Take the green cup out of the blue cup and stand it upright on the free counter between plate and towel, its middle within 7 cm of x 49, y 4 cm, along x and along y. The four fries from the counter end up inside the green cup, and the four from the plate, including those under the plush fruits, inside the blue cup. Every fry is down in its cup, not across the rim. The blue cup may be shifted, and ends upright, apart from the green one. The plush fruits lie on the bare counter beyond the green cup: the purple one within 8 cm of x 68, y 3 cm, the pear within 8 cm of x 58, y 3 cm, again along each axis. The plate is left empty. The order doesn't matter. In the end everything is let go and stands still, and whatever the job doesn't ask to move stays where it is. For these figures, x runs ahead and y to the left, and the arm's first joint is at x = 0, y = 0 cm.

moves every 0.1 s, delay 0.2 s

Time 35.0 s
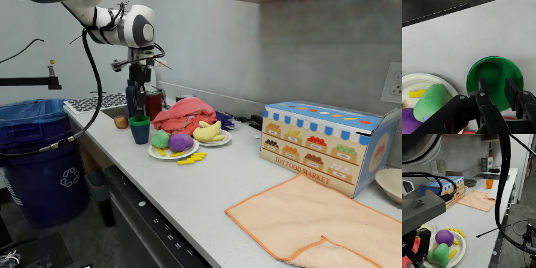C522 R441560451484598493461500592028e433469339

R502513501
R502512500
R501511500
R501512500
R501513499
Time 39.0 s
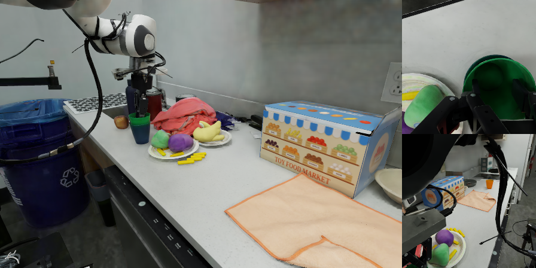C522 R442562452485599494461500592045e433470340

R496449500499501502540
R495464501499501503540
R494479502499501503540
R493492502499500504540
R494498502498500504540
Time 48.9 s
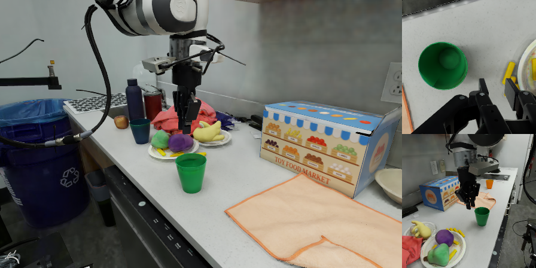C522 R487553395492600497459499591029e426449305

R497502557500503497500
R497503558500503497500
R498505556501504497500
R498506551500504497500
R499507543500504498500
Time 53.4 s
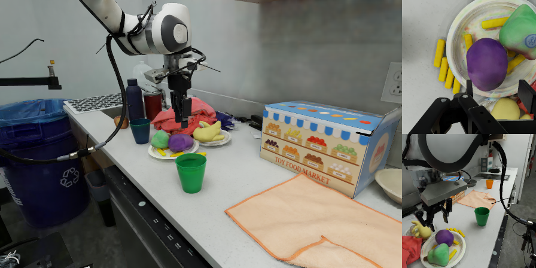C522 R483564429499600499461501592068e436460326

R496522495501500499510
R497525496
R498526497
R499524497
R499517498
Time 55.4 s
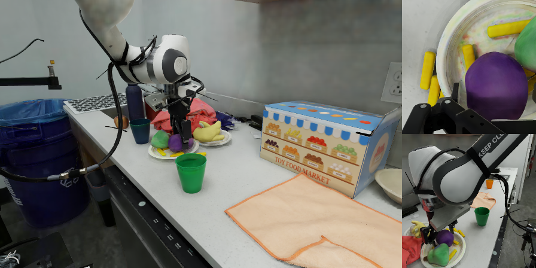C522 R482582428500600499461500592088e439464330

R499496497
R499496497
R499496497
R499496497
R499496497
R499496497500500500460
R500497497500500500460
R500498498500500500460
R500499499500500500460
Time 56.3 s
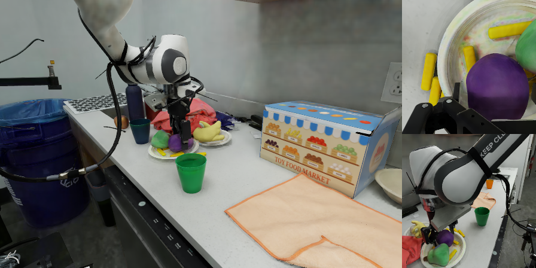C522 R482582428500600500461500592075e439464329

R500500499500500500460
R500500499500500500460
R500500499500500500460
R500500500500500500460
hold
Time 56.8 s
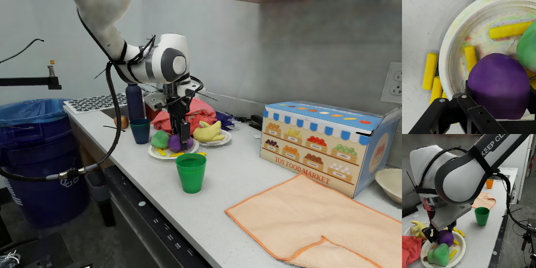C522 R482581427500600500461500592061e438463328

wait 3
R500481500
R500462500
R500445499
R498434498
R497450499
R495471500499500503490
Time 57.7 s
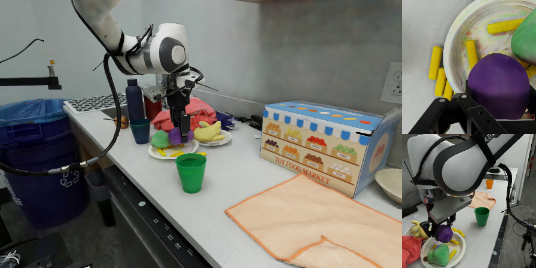C522 R483570427503600500462501592061e436460326

R493491501499500504490
R493501503499500505490
R494504503499500505490
R494503503499500505490
R494503504500500505490
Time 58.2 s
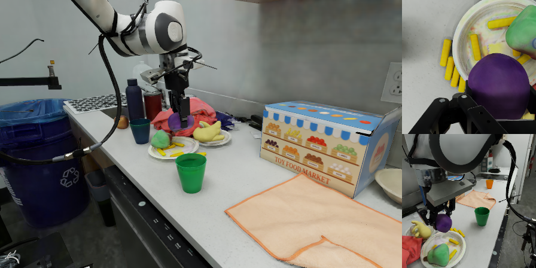C522 R483562426504600500462501592061e434457322

R494503504500500505490
R494503504500500505490
R494503504500500505490
R494503504500500505490
R496503503499499504490
R498501503499498503490
R500500504
R500499504
R500499504
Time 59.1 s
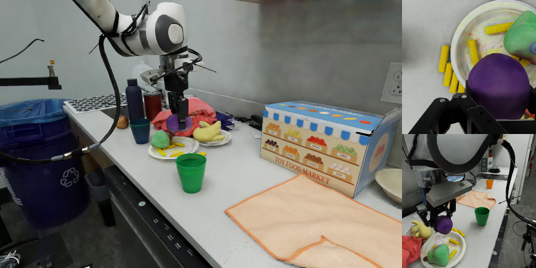C522 R482563426501600500463501593061e434458323

R500499503
R500499503
R500498503
R500498503
R500498503
R500499503
R514501498
R528504493
R541507487
R537506489
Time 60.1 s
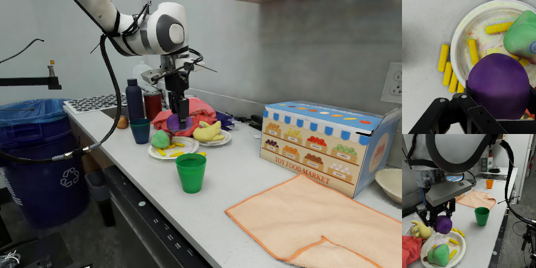C522 R483563426500600500462501593061e435458323

R538507489
R539507490
R542507489
R535506492
R537506491
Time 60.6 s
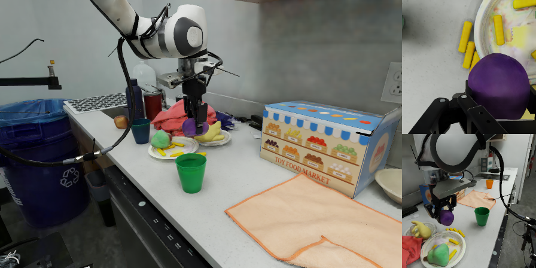C522 R498565420500600499462501593061e440460323

R539507491
R544507489
R536506491
R538507491
R539508491
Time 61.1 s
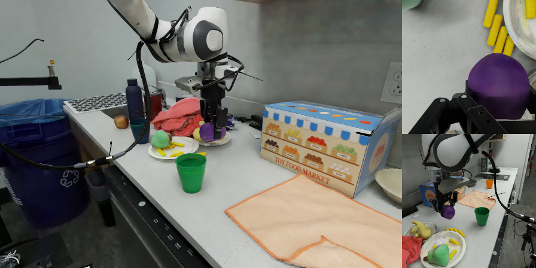C522 R512568414500600499462501593061e445463323

R544509489
R536508492
R533512493
R527515495
R524517496
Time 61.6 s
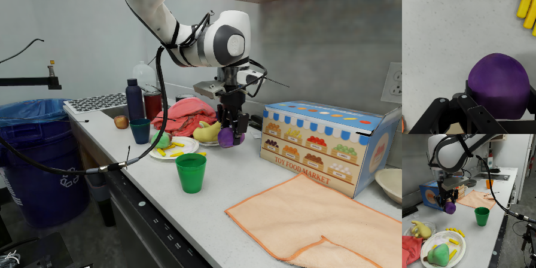C522 R525571409500600499462501593061e450466324

R522516497
R517511499
R513511501
R510510503
R509511503
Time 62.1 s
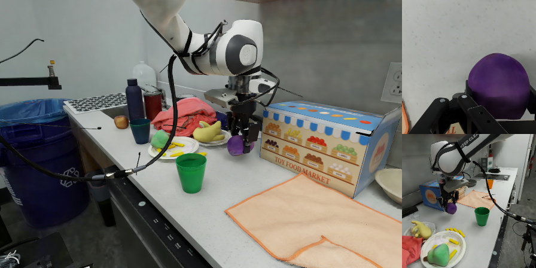C522 R530576407499600498462501593061e454469325

R509511503
R509511502
R509511502
R509510502
R509507502
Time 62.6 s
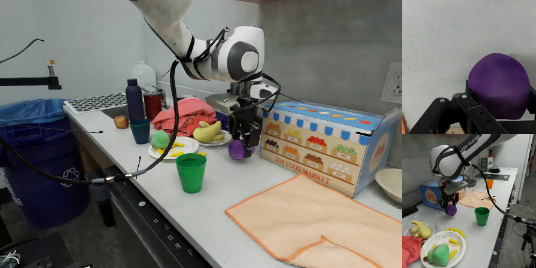C522 R531580407498600498462501593061e455471326

R508505502
R508502502
R507501502
R507501502
R507501502
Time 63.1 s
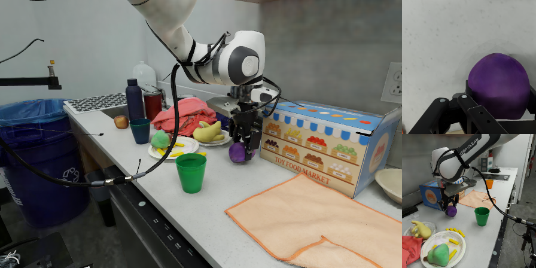C522 R531581407498600498462501593061e456472326

R507501502
R507501502
R507501502
R507501502
R506501502
R504501501
R502501501
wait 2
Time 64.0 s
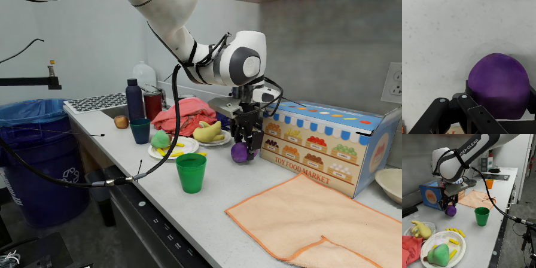C522 R533581407500600499461500592061e456472326

hold
R500500501501500500518
R500500500500500500518
R500500500500500500518
R499500499500500500512
hold
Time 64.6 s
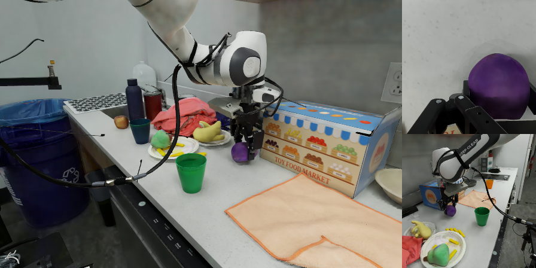C522 R533581407500600500461500592076e456472326

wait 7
R498481500
R497461500
R485455505500497500500
R471455508499495500500
R462464510499493501500
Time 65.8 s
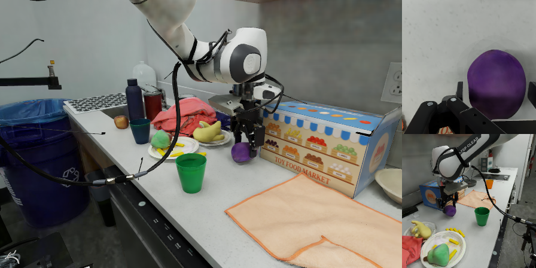C522 R534576408501600501461499592079e454471326

R454475512498492501500
R450484510498491501500
R449488509497490501500
R449489508497490501500
R449488507497490500500
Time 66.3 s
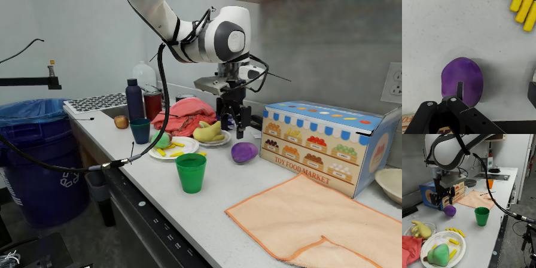C522 R520567416500600502452498588079e448466325

R451488506498490500500
R451487506498489500500
R452487506498489499500
R453487506498490499500
R453487507497490499500
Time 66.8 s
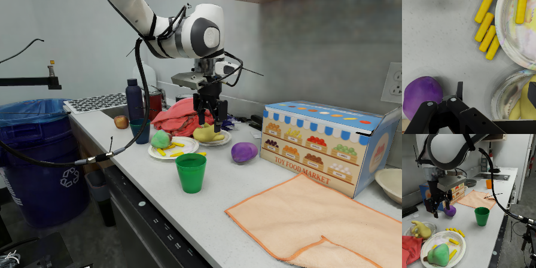C522 R503564423499600502441497580079e442462325

R453487507497489498500
R454487507497489498500
R455488506497489498500
R458488505497490498500
R463489503497491497500
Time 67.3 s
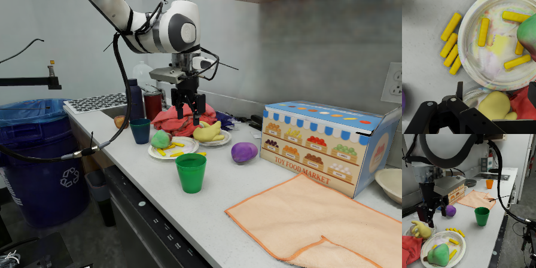C522 R485561431498600503431496572079e437460325

R471490500497492497500
R477494498497493497500
R482497496497494497500
R485499495497495497500
R488499495497496497500
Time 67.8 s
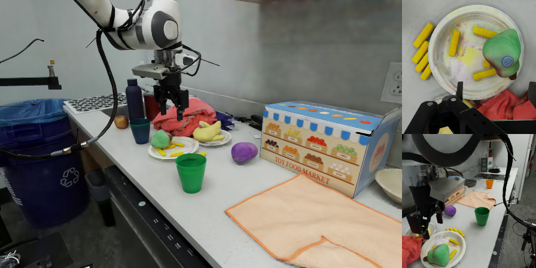C522 R473559435497600503424496565079e434459325

R490499496497497496500
R491499496497497496500
R492499496497497496500
R492500497498497497500
R493500497498498497500
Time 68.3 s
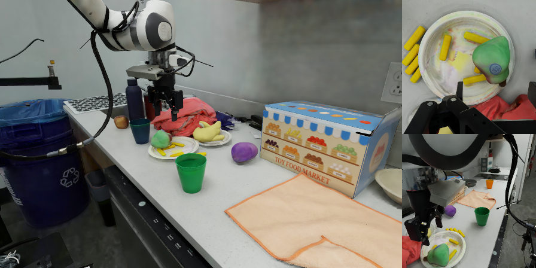C522 R469560436497600502422496562079e433459326

R496499496498498497500
R498499496498499496500
R500498496498499496500
R500498496498499496500
R501498496498499497500
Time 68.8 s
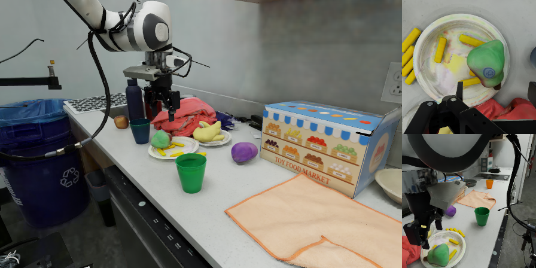C522 R467560436497600502421497561079e433459326

R501498495498499497500
R501498495498499497500
R501498495498499497500
R501498495498499497500
R501498495498499497500
R500498496498500497500
R500498496
R499498497
R500498497
R500498497
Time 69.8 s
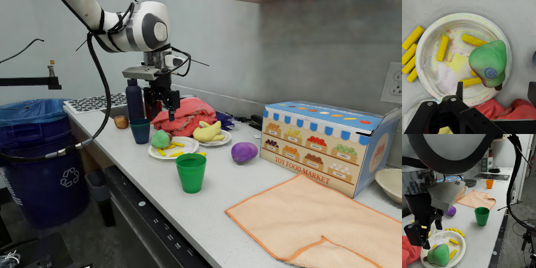C522 R467560436499600501420499559079e432459326

R498512496
R496526495
R497525496
R498529500
R499529503501503499500
R500522504502503499500
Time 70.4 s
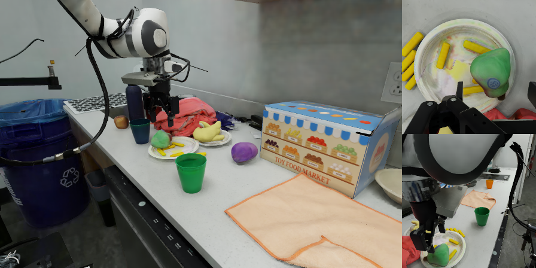C522 R466566434499600499419500559079e433460327

R500522504501503499500
R501519504501503499500
R502518505501503499500
R502514505501503498500
R503513505501503498500
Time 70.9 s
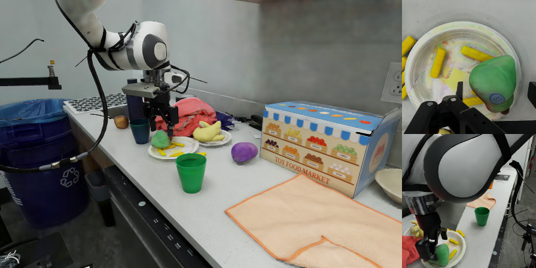C522 R465574434498600499419499559079e434461329

R503511505501503498500
R503512505502503499500
R503512504502503499500
R503513504501503499500
R503511504501503499500
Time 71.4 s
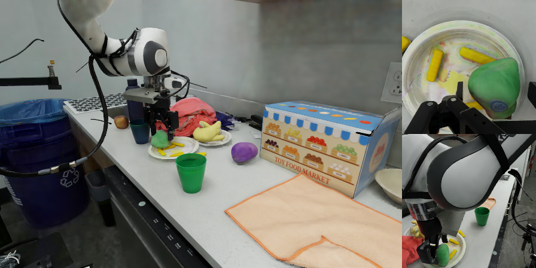C522 R465578434499600499419499559079e435462330

R503508504501503498500
R504506504501503498500
R504504504501503498500
R503503504501503498500
R503503504501503498500
